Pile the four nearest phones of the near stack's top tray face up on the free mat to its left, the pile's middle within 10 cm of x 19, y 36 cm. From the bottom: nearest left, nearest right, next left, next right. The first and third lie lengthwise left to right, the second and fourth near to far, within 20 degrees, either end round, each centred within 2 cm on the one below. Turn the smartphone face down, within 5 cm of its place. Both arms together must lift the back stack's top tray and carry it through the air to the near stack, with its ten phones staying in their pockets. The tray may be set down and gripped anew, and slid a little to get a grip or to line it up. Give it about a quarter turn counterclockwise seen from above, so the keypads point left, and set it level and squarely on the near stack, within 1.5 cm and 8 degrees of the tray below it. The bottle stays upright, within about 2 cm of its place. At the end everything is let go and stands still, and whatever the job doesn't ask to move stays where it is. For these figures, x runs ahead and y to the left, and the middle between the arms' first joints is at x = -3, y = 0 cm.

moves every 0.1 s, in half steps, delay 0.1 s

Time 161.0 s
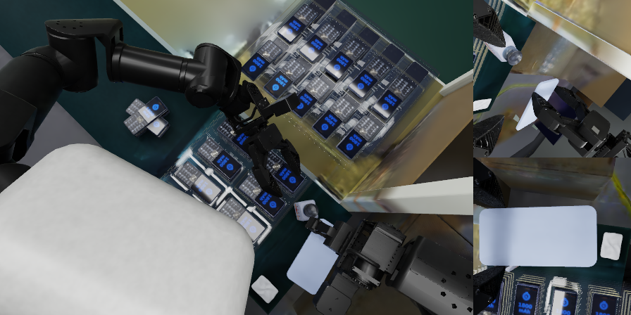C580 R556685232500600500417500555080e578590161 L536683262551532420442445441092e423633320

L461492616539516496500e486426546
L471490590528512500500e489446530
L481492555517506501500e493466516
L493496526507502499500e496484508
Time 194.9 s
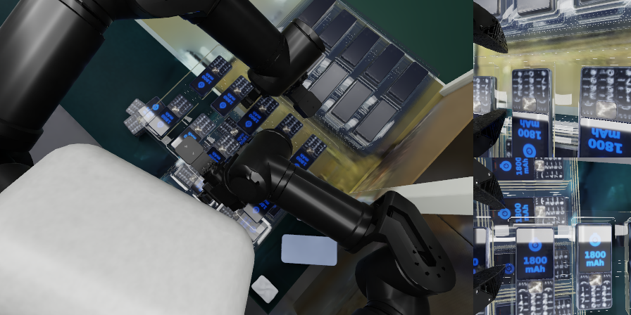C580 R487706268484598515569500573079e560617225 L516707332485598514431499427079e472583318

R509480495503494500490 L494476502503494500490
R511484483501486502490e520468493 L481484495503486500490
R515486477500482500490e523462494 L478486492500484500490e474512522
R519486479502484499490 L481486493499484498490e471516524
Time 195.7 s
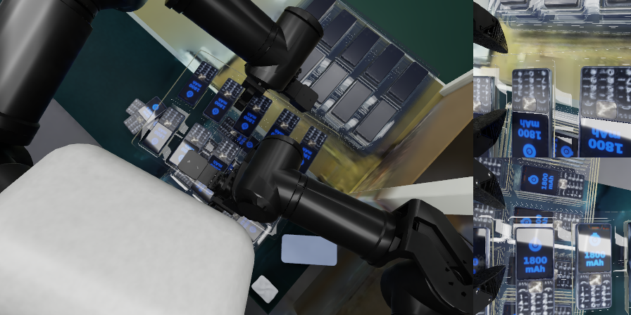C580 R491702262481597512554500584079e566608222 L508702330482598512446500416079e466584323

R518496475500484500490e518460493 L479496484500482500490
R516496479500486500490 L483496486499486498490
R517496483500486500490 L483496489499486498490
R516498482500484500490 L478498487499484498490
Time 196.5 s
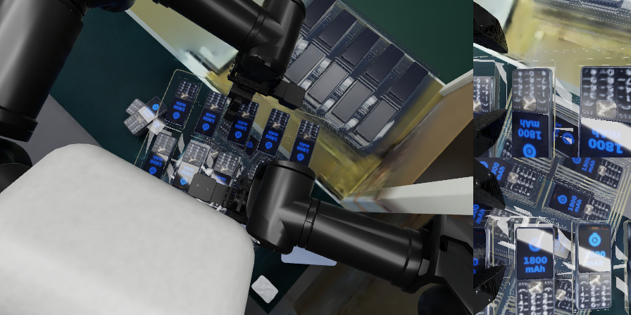C580 R497702253478597507533501594079e571598218 L498702323480598507466500406079e460588327

R518498487502484499490 L481496487500484500490
R516496484500484500490 L479496484499484498490
R514496483500484500490 L477498482499484498490e485484507
R516496484500484500490 L480498483499484498490e487480506
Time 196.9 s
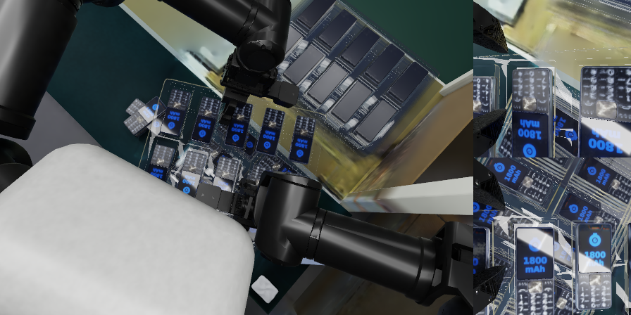C580 R501702251478597505522500597079e573593216 L493702320479598505477500403079e457587328

R511496491500490500490 L486496493500490500490
R510496494500490500490 L488494492502490499490
R512498490500486500490 L481496487502486499490
R514498486500486500490 L479496481500486500490
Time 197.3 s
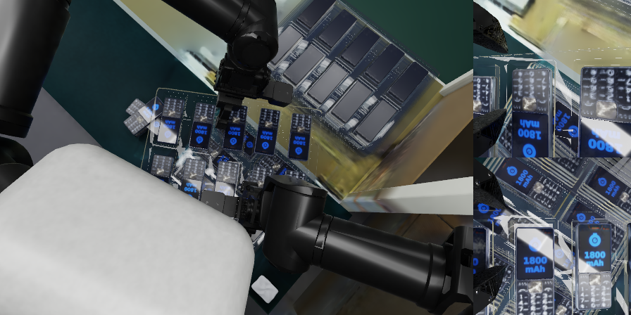C580 R503702249477597503514500599079e574588215 L490702317479598503486500401079e455585329

R515496487500486500490 L482496481500486500490
R515496487500486500490 L482496481499486498490
R511498491500488500490 L484496487499488498490
R509498492500488500490 L483496486500488500490
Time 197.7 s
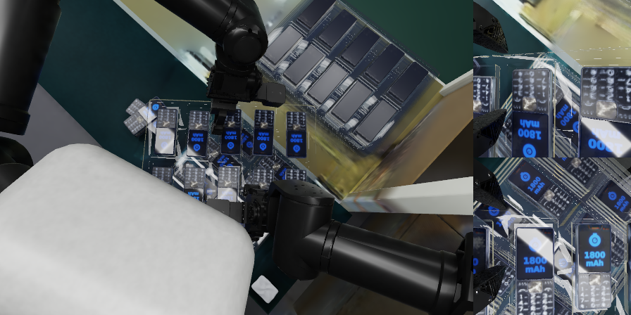C580 R506701246477597501504500600079e575584213 L486702313479598501496500400079e451584331

R514498491500488500490 L483496483500486500490
R515496490500486500490 L483496480499486498490
R514496491500486500490 L483496480499486498490
R514498491500486500490 L480496480500486500490
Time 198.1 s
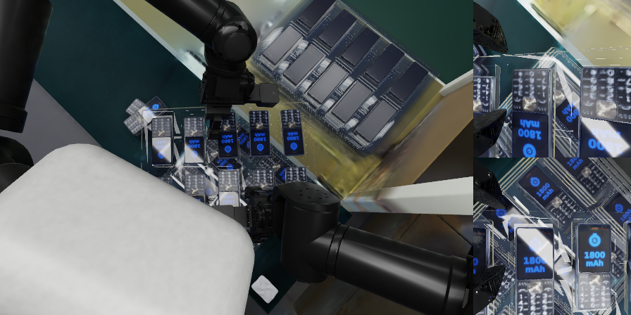C580 R508701245477597499494500600079e575581212 L482702309479598499506500400079e447584332

R512498493500488500490 L483496483500488500490
R512498493499488498490 L485498482500488500490
R512498493500488500490 L483496480500486500490
R512498493500486500490 L482496479499486498490
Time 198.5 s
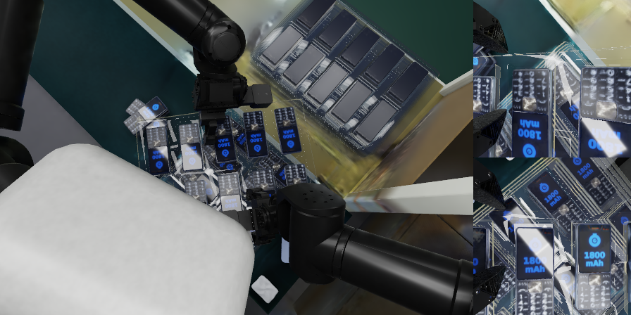C580 R510701243477597497485500599078e575578212 L478702305478598497515500401079e443584334

R513498494500486500490 L482496479500486497490
R512498493499486498490 L482496479500486500490
R512498493499488498490 L484498477500486500490e483494504
R512498495499488498490 L485498479500486500490
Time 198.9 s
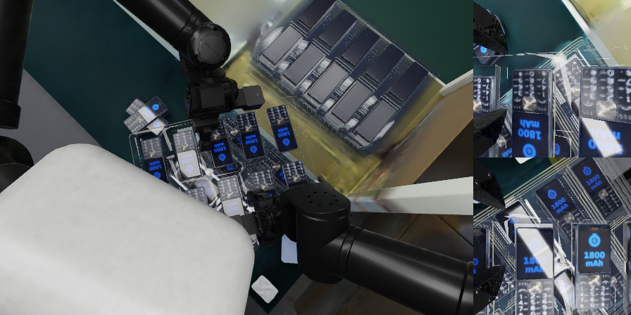C580 R512701242478597495475500597078e575575212 L474702301479598495525500403079e438584335

R510498494500486500490 L484496477500486500490
R512498495500486500490 L486496478499486498490
R510498494500486500490 L485498476499486498490
R510498494499486498490 L484498474500486500490
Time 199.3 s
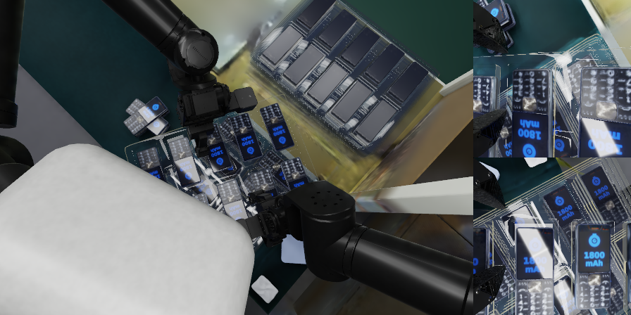C580 R514701242479597493466499594078e574573212 L471702296480598493534500406079e434584336

R509498492497486500490 L482498473500486500490
R506500495497492500490 L490498485499492498490
R506500495500492500490 L491498484499492498490
R509500495500490500490 L489498478500488500490
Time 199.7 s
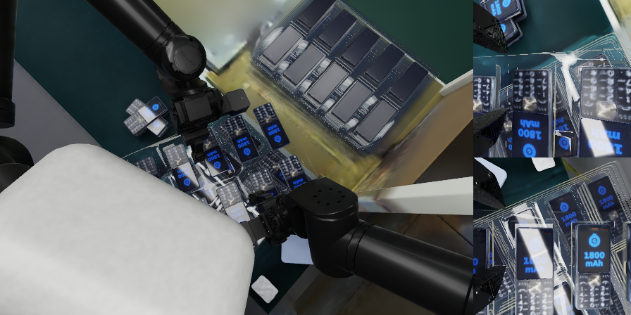C580 R516701241479597491459499591078e574572212 L468702292481598492541500409079e430585336

R508498494499486498490 L484498472498486501490
R507498496499486498490 L484498472500486500490
R507498496499486498490 L485498473499486498490
R508498494498486501490 L486498470497486500490
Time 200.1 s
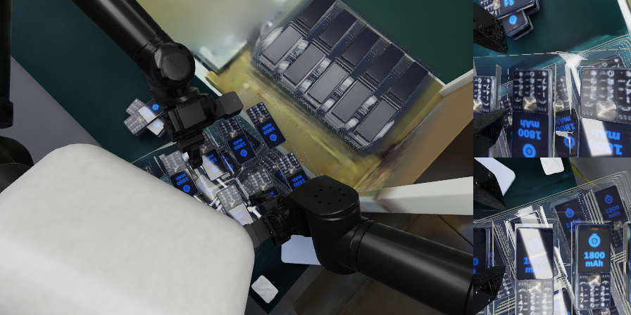C580 R517701241480598489451499587078e573571213 L465702287481598490549501413078e427587336

R506498495500492500490 L492498481499492498490
R505502496499492498490 L492500481500492500490
R506504498499488498490 L488504476500488500490
R506504498497486500490 L486504470498486501490
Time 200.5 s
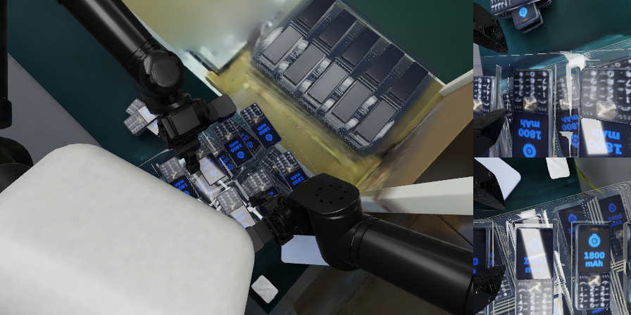C580 R518701241481598488444499583078e573570214 L463702283483598489556501417078e424588336

R505504496498488501490 L486504470497488500490
R505506496500488500490 L487504472499488498490
R505506496500486500490 L486504470500486500490
R503504495498490501490 L488502476498490501490
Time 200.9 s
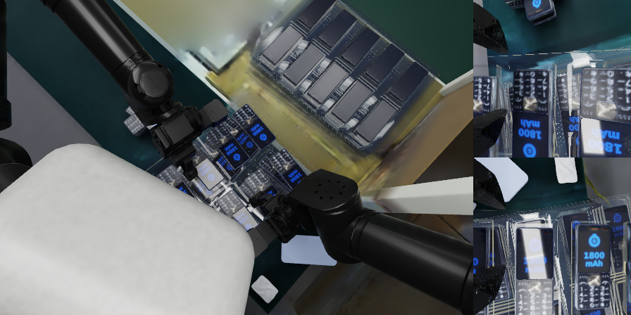C580 R520703241483598486437499578078e572570216 L461703278484598487563500422078e421591336

R502506496497492500490 L491504476498490501490
R504508499499488498490 L489508475500488500490
R503510497500488500490 L488508471499488498490
R502508496500490500490 L491506474497490500490
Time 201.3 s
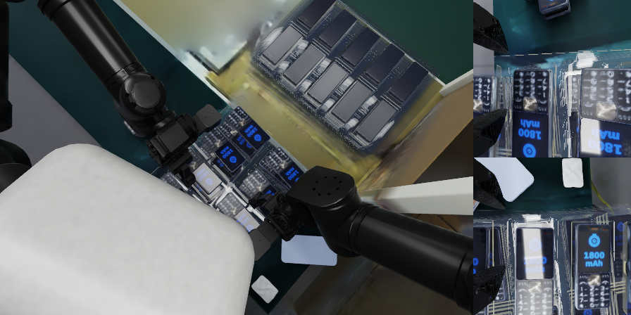C580 R520704241484598485431500573078e571571218 L459704274485598486569501428078e420594336

R502508496498490501490 L489506475498490501490
R502508499497490500490 L491506476498490501490
R500506497499492498490 L492506478500492500490
R502504496500492500490e506514495 L495504481500494500490
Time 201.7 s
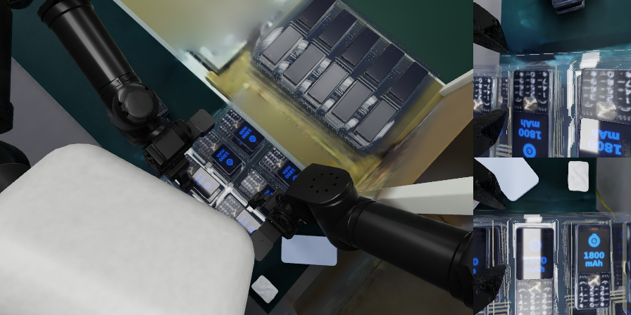C580 R521706241485597484426500568078e570572220 L457706269486598485574500433078e419597336

R502504496498494501490e508516491 L494502484499494498490
R499508496 L497506490
R500510497 L498510494e508502501
R502510499 L499512498
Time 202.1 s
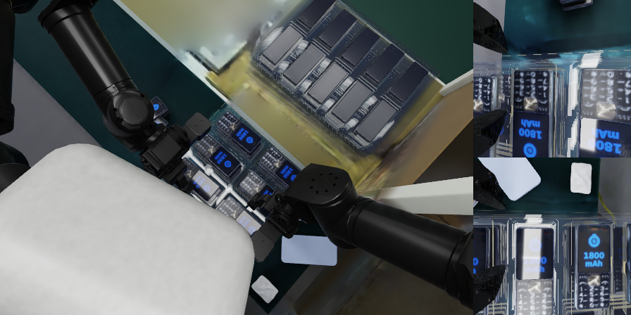C580 R521707241485597483424500565078e570574220 L456707267487598484576500435078e419599335

R502510499 L500510500
R502510499 L500508500
R502510499e506516492 L499510498
R502510499e506518492 L499510498
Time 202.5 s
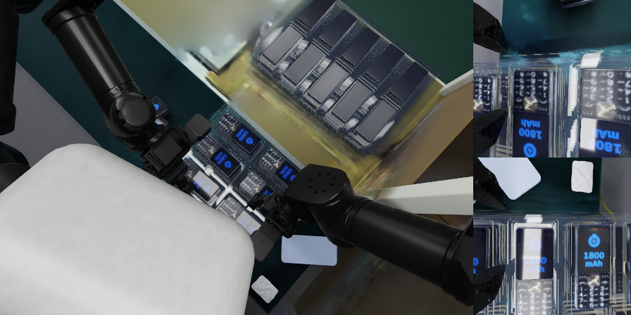C580 R521709241485597483424499565078e570576220 L456709267487598484576500435078e420600335

R500508497 L500508497
R503508497 L502508499
R503508497 L502510499
R502508499 L500510500
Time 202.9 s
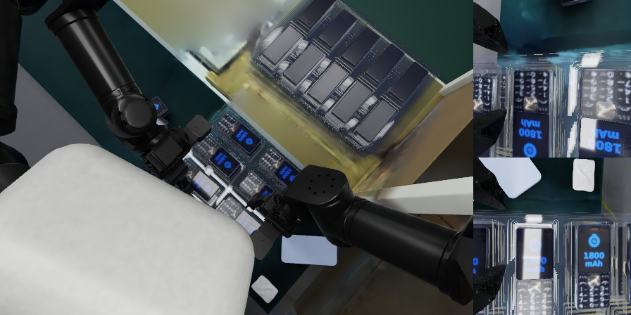C580 R521711241485597483424499565078e571578220 L456711267487598484576500435078e421601335

R500510497 L499508498
R502510499 L499508498
R500508497 L499510498
R502506499e505510493 L502506499
